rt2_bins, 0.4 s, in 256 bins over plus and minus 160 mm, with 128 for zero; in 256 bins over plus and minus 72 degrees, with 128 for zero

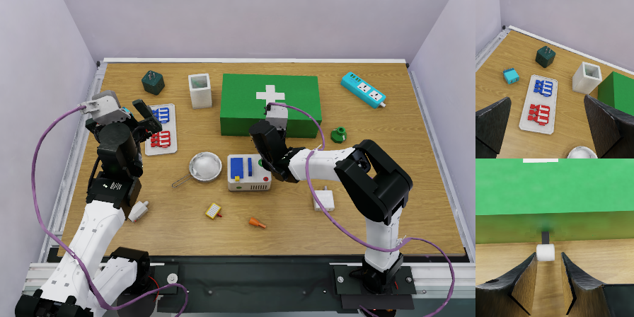R 416 -51 53, 90 -6 -43, -6 -100 1, 26. L 336 307 268, 97 24 -8, 25 -93 26, 83. Camera -172 50 947, 49 0 -87, 0 -100 0

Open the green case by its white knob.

0 128 128 128 128 128 128 184 128 128 128 128 128 128 0
